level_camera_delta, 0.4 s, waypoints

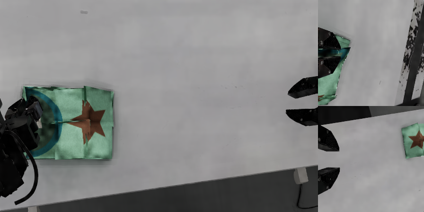R 279 996 277, -56 82 11, 20 0 98, 31. L -282 1049 288, -3 74 67, 96 -17 23, 12. Camera 1161, 0 96 26, 100 0 0

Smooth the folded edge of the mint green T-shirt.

R500500500500500500501 L500498507506503502488
